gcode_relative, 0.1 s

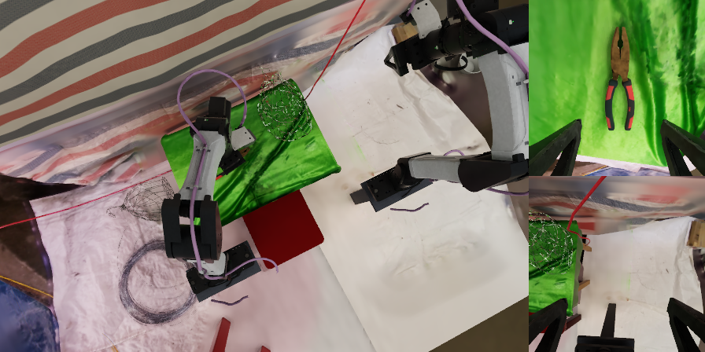R 273 -346 739, 44 3 -90, 5 -100 -1, 89. L 293 148 510, -1 0 -100, -98 -19 1, 70. Camera 51 138 1387, 15 -8 -99, -44 -90 0

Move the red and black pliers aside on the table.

T1 G91 G1 X0.0 Y-0.2 Z0.6 A0.0 B0.0 C0.0 S89.2
T2 G91 G1 X-0.3 Y0.2 Z-11.0 A0.0 B0.0 C0.0 S69.8
